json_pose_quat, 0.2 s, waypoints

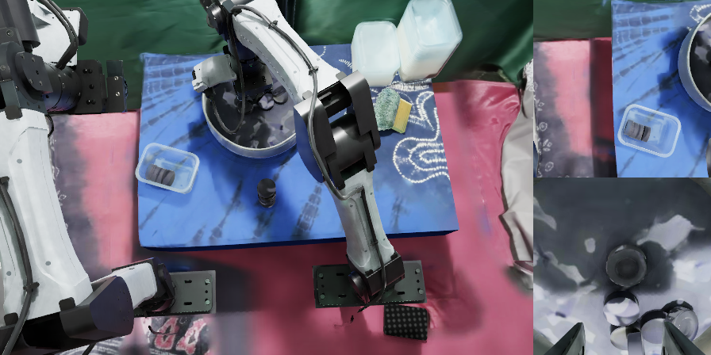R 377 10 100, -3 -1 -100, 96 26 -3, 45. L 277 239 306, 46 -1 -89, -2 -100 1, 98. Camera -46 -12 869, 30 0 -95, -5 -100 -1
{"right": {"position": [0.377, 0.010, 0.100], "rotation": [0.009, -0.607, -0.794, 0.010], "gripper": 0.045}, "left": {"position": [0.277, 0.239, 0.306], "rotation": [0.005, 0.971, -0.007, 0.238], "gripper": 0.098}}

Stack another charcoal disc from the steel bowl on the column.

{"right": {"position": [0.376, 0.014, 0.090], "rotation": [0.006, -0.607, -0.794, 0.009], "gripper": 0.046}}
